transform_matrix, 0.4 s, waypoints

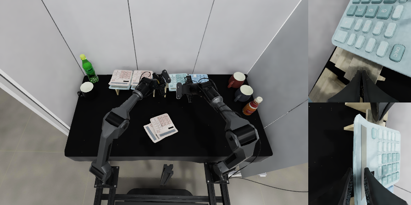R 421 -137 175, 53 29 -80, 83 2 56, 15. L 494 -33 132, 51 -44 -74, -85 -40 -35, 0. Camera -128 41 985, 50 -1 -87, -3 -100 -1
right matrix: -0.181 0.830 0.528 0.421 0.957 0.025 0.290 -0.137 0.228 0.558 -0.798 0.175; gripper: 0.015
left matrix: 0.144 -0.846 0.513 0.494 -0.803 -0.403 -0.440 -0.033 0.579 -0.349 -0.737 0.132; gripper: 0.000

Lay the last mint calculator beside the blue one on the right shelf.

right matrix: -0.180 0.825 0.535 0.428 0.950 0.004 0.314 -0.133 0.257 0.564 -0.785 0.175; gripper: 0.000
left matrix: 0.160 -0.855 0.492 0.491 -0.812 -0.398 -0.427 -0.032 0.561 -0.331 -0.758 0.119
